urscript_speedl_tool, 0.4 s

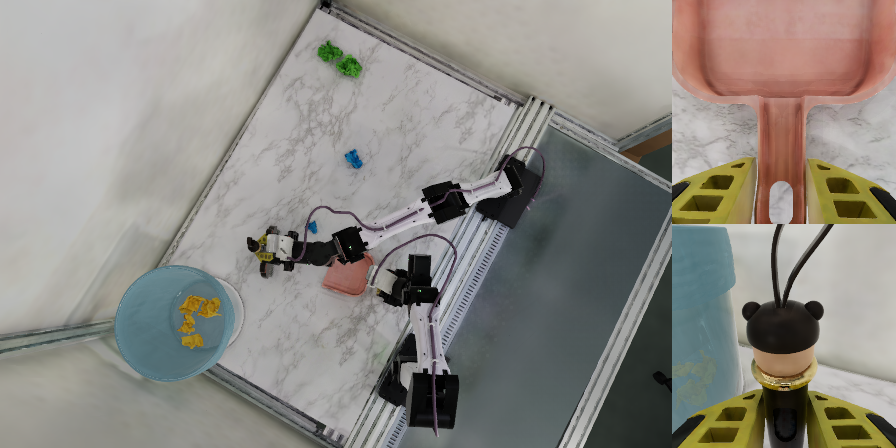R -200 1144 98, -98 13 15, 15 -1 99, 22. L 133 1301 9, -43 89 15, 37 2 93, 25. Camera 1344, 0 99 14, 100 0 0

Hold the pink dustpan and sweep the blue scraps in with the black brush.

speedl(in_tool([0.013, 0.002, -0.035, -0.19, -0.08, 0.08]), a=5) # right
rq_move(255) # right
speedl(in_tool([0.000, -0.001, 0.000, 0.00, 0.00, 0.00]), a=5) # left
rq_move(217) # left
